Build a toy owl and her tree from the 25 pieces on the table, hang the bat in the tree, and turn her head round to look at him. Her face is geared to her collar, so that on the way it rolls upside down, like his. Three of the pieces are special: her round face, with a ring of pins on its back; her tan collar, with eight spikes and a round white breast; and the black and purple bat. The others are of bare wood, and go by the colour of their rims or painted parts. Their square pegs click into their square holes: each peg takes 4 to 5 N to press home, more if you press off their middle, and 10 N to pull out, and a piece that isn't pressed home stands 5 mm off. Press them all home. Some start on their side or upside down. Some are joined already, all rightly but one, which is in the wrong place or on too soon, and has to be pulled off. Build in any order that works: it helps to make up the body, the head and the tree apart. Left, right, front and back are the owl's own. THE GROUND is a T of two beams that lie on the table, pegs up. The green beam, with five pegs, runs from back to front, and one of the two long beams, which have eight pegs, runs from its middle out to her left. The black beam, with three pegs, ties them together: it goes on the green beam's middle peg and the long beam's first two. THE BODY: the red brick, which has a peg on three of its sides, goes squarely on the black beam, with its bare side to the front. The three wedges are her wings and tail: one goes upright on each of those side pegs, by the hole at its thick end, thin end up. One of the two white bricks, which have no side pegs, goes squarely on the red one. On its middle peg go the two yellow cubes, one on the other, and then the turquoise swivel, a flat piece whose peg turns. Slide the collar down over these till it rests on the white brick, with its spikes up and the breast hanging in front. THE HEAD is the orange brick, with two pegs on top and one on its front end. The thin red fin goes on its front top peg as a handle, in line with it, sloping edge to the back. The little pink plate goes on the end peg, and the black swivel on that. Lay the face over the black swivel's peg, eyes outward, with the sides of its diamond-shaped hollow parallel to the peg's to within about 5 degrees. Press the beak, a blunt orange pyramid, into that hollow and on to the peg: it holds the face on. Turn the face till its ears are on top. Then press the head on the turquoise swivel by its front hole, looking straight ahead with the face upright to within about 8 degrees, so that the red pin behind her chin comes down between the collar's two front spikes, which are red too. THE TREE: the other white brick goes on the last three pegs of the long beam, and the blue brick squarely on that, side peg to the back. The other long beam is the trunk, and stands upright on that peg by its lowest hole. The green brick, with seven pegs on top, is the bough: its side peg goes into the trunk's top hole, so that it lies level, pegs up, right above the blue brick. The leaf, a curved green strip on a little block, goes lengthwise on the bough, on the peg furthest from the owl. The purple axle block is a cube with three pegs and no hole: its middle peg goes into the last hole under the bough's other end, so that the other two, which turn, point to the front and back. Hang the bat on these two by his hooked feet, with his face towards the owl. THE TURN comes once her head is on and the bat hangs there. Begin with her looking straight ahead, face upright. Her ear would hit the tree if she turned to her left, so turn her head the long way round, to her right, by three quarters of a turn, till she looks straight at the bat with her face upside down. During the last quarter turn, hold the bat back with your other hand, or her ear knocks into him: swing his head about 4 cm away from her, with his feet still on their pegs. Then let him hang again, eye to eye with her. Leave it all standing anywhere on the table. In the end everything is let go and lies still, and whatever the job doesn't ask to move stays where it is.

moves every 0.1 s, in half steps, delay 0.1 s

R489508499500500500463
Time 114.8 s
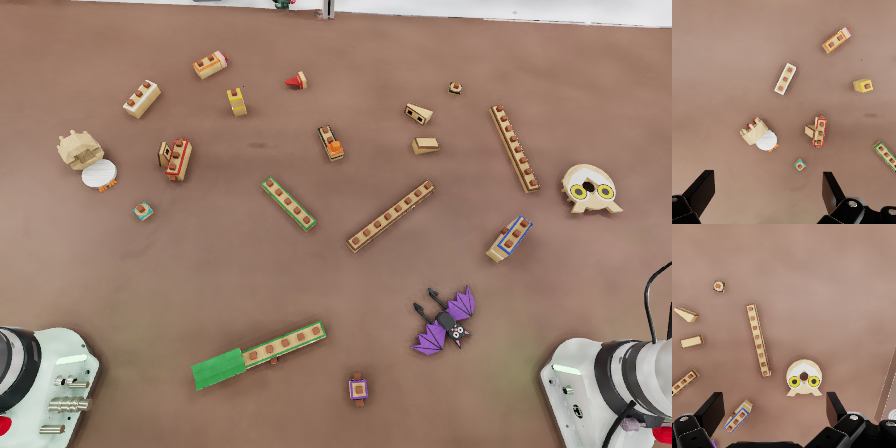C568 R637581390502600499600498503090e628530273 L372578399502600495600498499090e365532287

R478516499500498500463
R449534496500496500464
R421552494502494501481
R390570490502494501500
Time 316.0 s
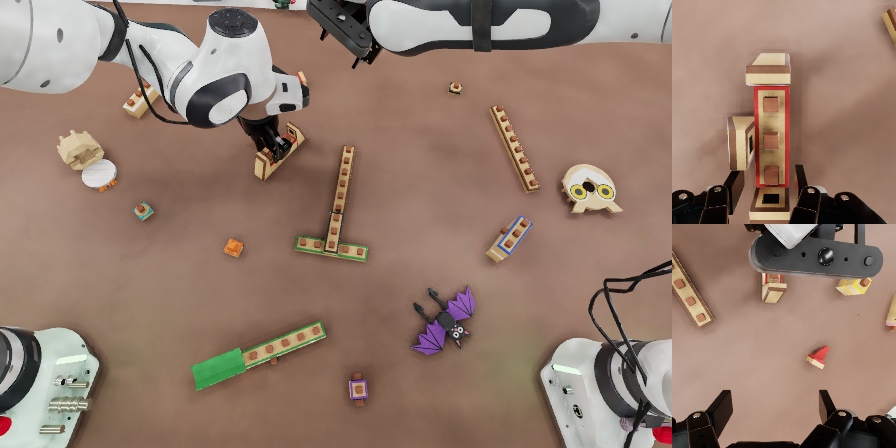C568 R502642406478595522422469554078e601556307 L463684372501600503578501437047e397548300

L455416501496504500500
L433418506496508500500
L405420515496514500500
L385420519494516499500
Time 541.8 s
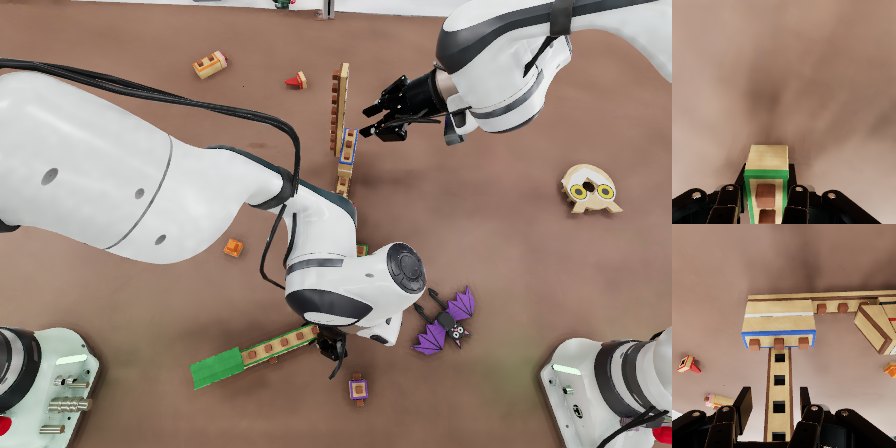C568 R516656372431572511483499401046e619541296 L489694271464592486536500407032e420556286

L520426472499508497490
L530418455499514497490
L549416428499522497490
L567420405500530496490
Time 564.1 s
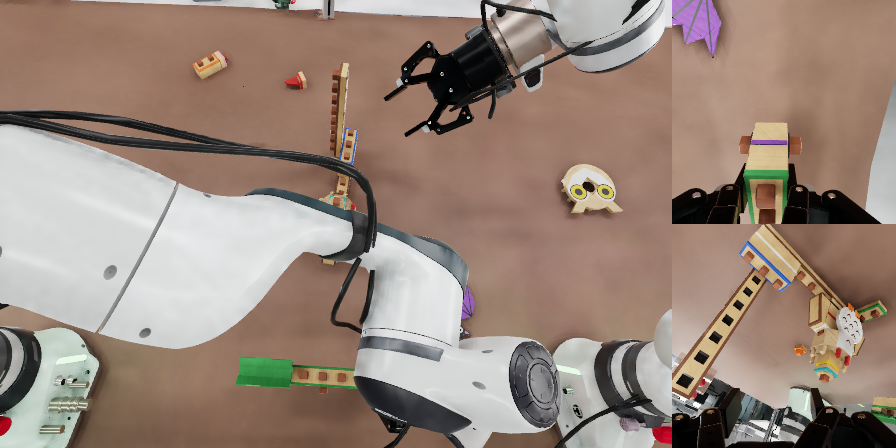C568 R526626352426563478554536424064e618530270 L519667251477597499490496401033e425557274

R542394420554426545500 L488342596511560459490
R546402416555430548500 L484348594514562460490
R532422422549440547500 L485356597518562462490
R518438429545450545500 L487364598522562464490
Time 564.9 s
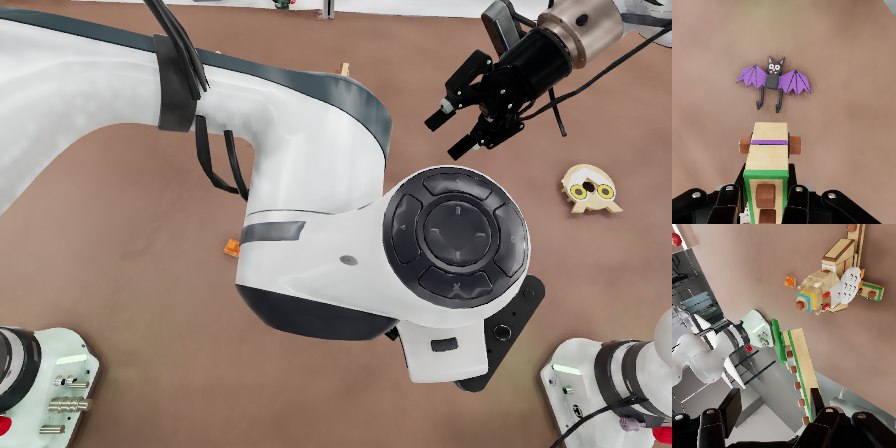C568 R536610329428552454565573480064e610528253 L529625282522597512437524426033e398535271

R474484499511498514500e505498489 L501410606527548471490
R480482506511500514500 L499418597527542475490
R481480511511500514500 L493438567522532482490
R483480516511502514500 L489452546518522486490
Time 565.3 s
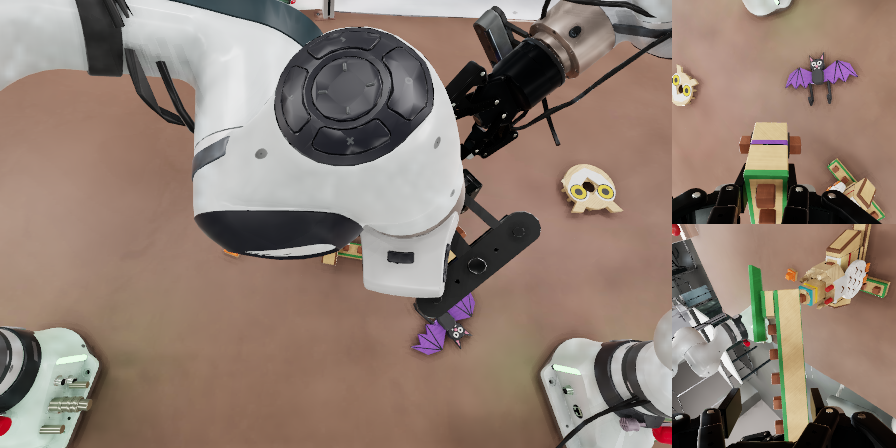C568 R534610326428552453565574482064e610529251 L534612299540590516426543448033e391532270

R483480518511502514500 L483470521511512492490
R483480518511502514500 L478480505507506494490
R483480518511502514500 L474486499
R487484514508502511500 L472486498
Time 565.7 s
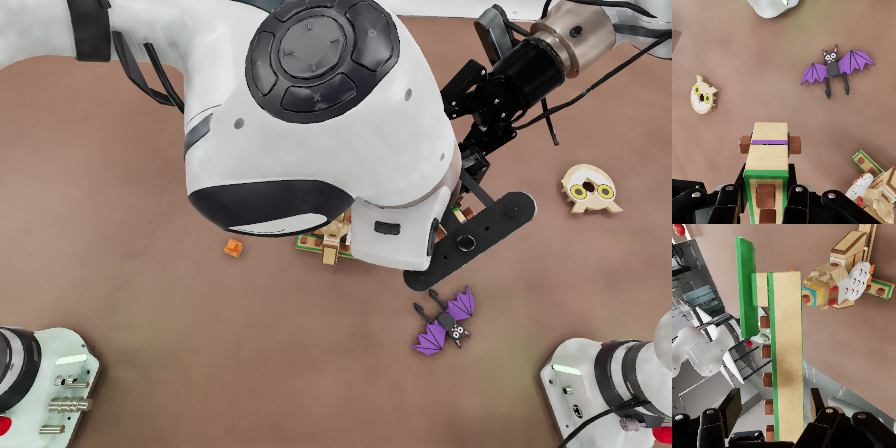C568 R533609326427551454563576483064e610528251 L536609304546587517424548456033e390532270

R491490509506500505500 L471486500
R496496505 L471486500
L473486501
L479486501
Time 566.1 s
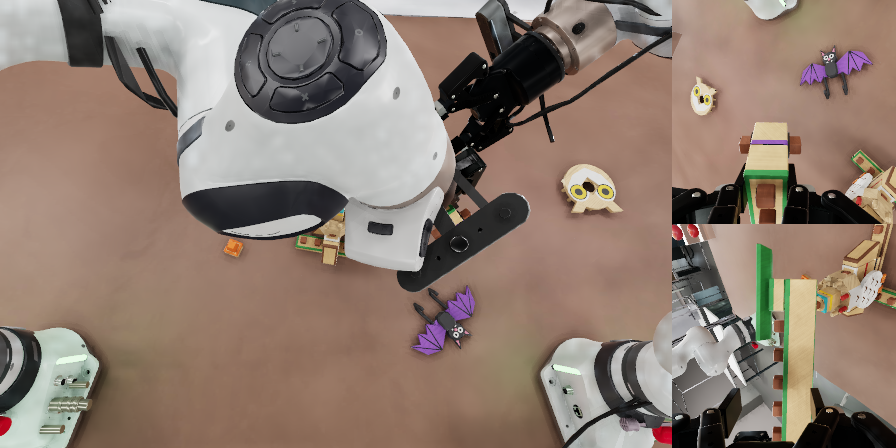C568 R532608328425550456561578486064e610528251 L534609303546587517424548456033e389531268

L487486499
L497488496
L504494497
L507498499
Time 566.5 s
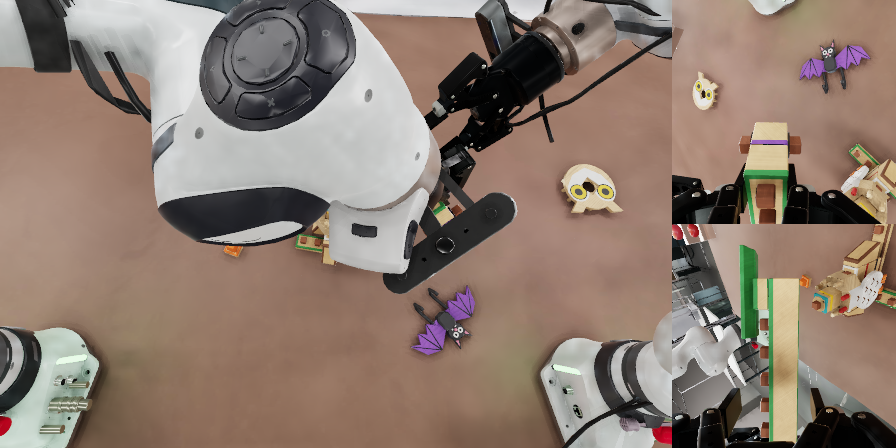C568 R532608328425550456560578486064e610528250 L531607303546587519425550457033e387530265

L507502499
L508504502
L507504499
L507502499
L508502497
L508502497
L507502499
L507502499
L508500502
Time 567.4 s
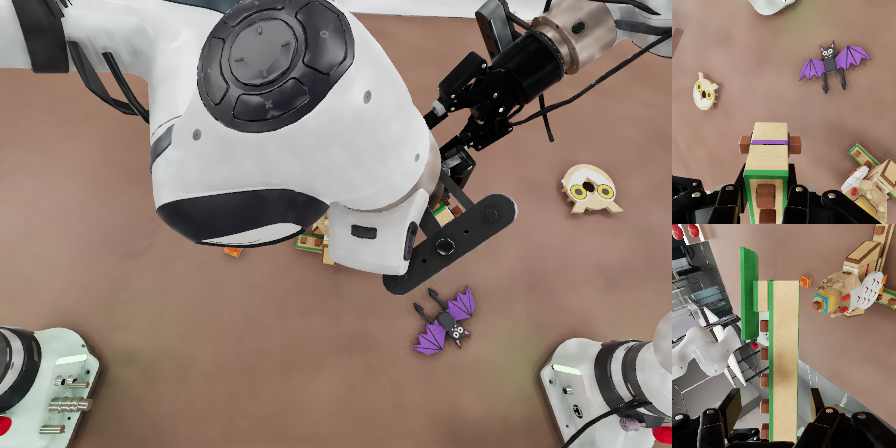C568 R532608328425550456560578486064e610528250 L531607303546587519425550457033e387530265

L506498501
L506498501
L504498500
hold
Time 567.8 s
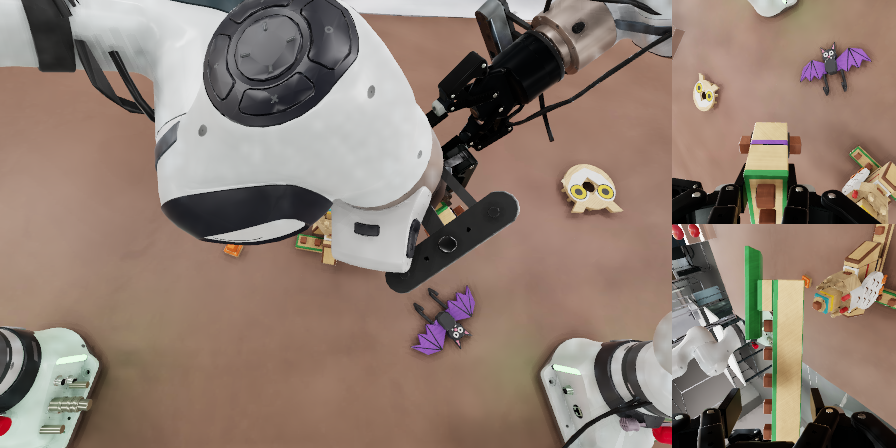C568 R532608328425550456560578486064e610528251 L532607303547587518425550456033e387530265

hold
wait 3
R501502498496502498500
R502504496
R499508493495502497500
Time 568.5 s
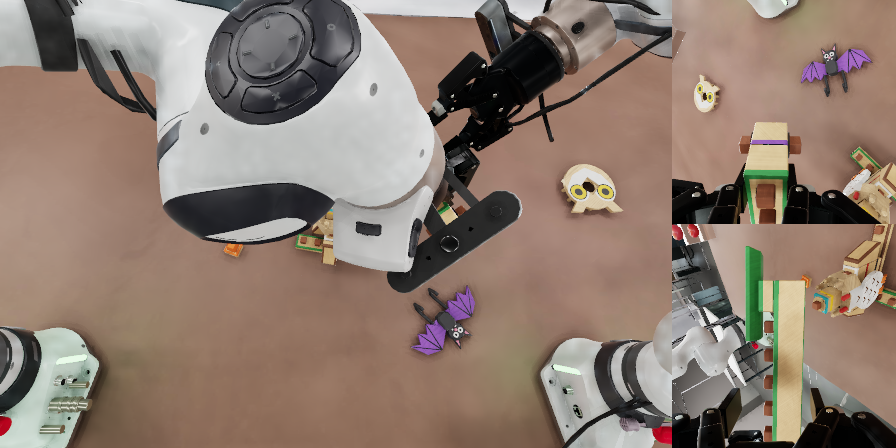C568 R532608328425550456561578485064e610528251 L532607303547587518425550456033e387530266

R498510490
R493514488
R489518486
R479524483
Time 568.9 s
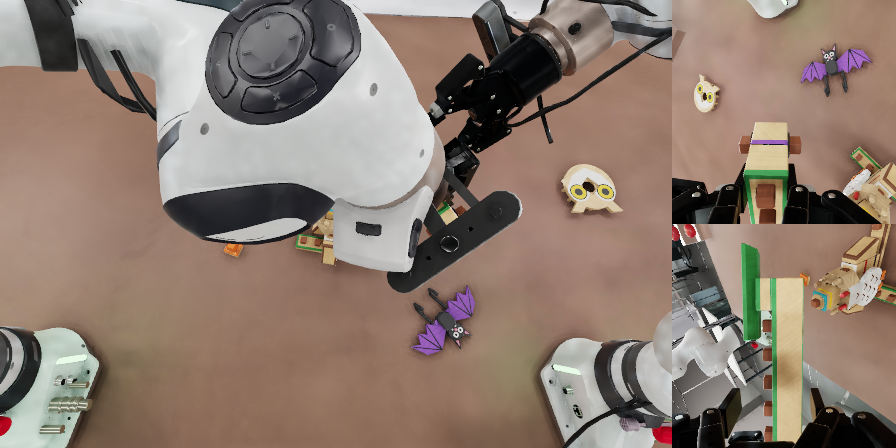C568 R531608327426550455562577484064e610528250 L532607303547587518425550456033e387530266

R472528480
R466528479
R464526478
R467522480
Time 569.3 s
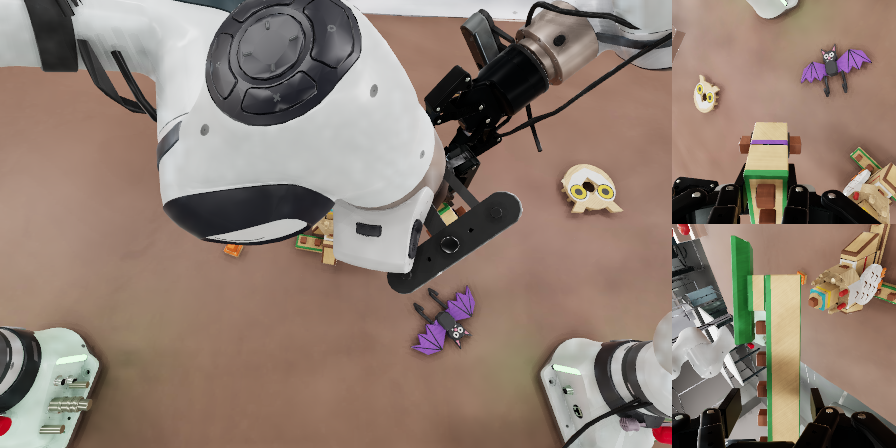C568 R528611325427551455563576484064e609529250 L532607303547587518425550456033e387530266

R471518482
R479514488498504504500
R485510491498504504500
R489508495498504504500
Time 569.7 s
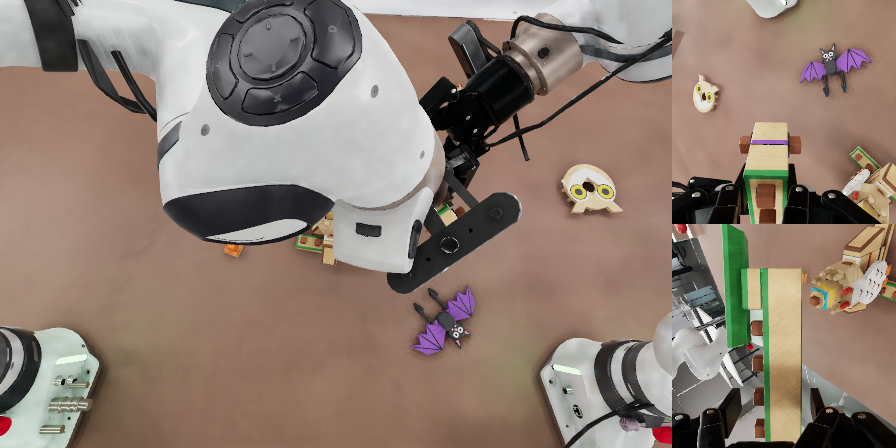C568 R525614323427551455563576484064e609529250 L532607303546587518425550457033e387530266

R491506496
R491504496
R491504496
R491504496
R494504495
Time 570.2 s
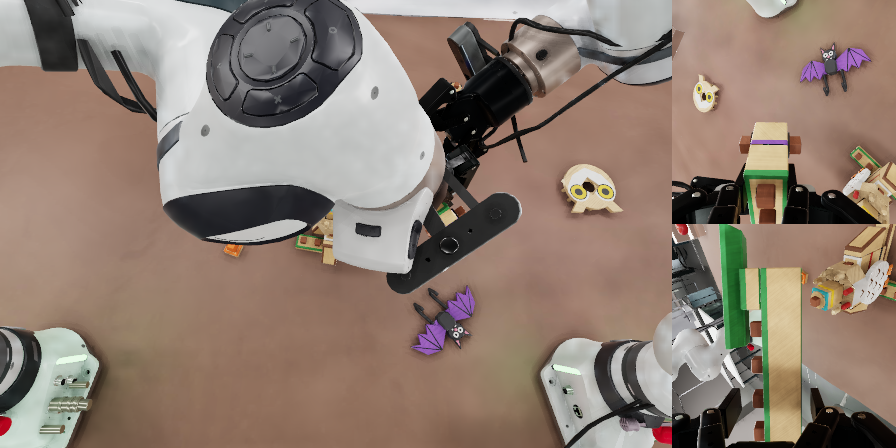C568 R524614323426551455562576484064e609529250 L532607303546587518425550457033e387530266

R497504496
hold
hold
R501496503
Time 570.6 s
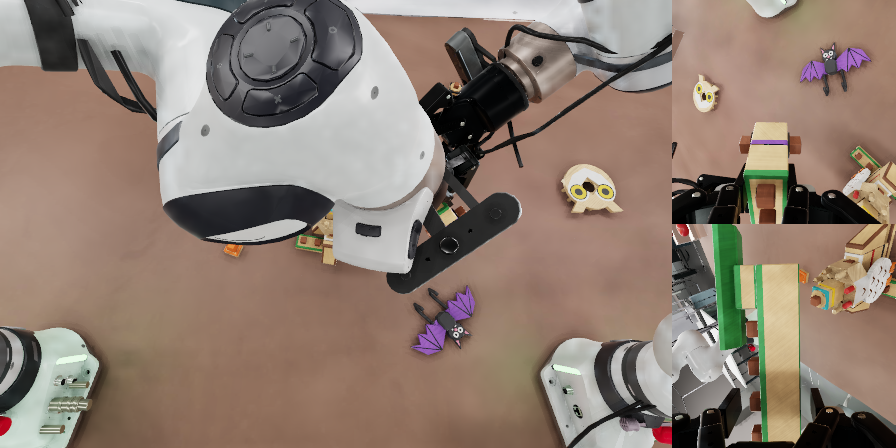C568 R523615322426550456562577482064e609529249 L532607303546587518425550457033e387530266

R501498503502500501460
R500498500502500501460
R498500499502500501460
R498500499500500500460
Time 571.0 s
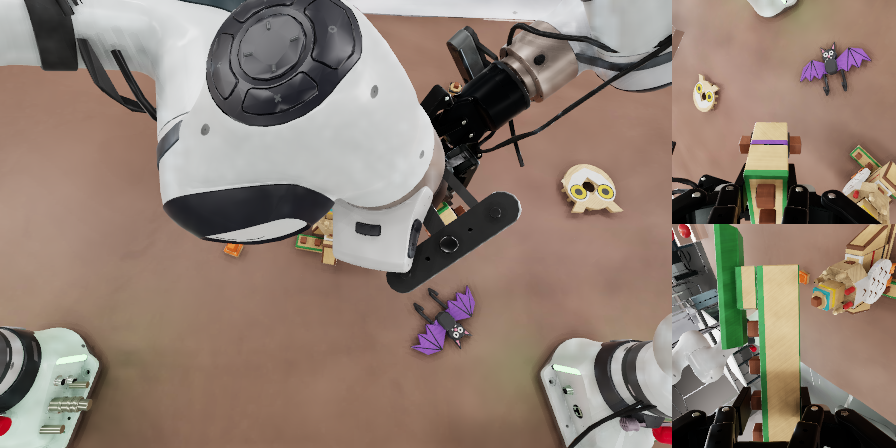C568 R524615322425550456562577482045e609529249 L532607303546587519425550457033e387530266

R499500497500498500460
R498500499500498500460
R498500499500498500460
R498500499
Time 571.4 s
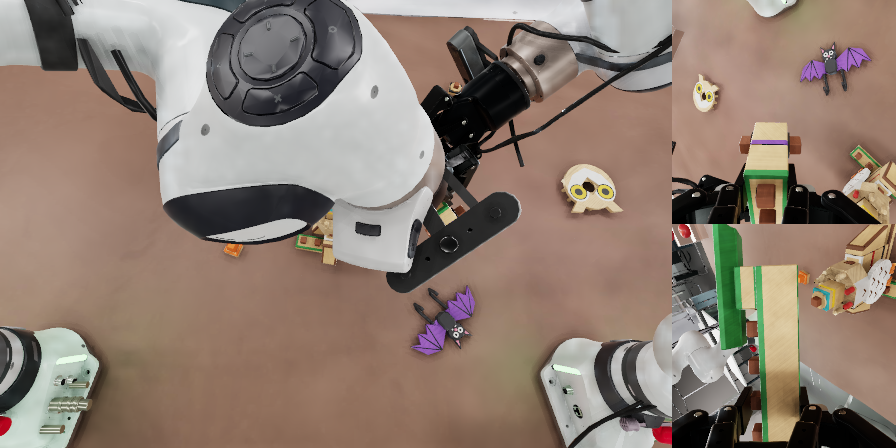C568 R524615322425550456562577482044e609529249 L532607303546587519425550457033e387530266

R498500499
R498500499
R498500499
hold
R500500500
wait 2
L500498500500500500515
L500498500500500500515
L500498500500500500515
L500500500500500500509
